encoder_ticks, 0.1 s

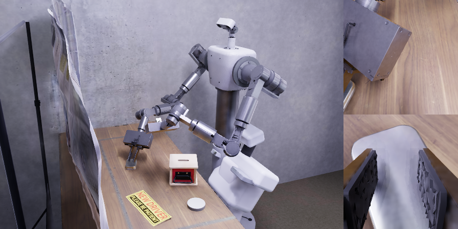R joints 139 -100 -112 -44 36 52 -36, 644 48 42, 47 56 -68, 76 -65 0, 26. L joints -121 -75 126 -99 -75 72 46, 509 98 226, -1 -86 -50, -100 2 0, 82. Camera 994 1674 924, -32 -88 -34, -94 35 0
3630,911,776,1551,2455,2637,1638,26,675,1193,3484,920,1194,2866,2577,82

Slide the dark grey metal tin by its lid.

3630,912,777,1553,2462,2634,1633,25,672,1196,3480,922,1191,2868,2579,81
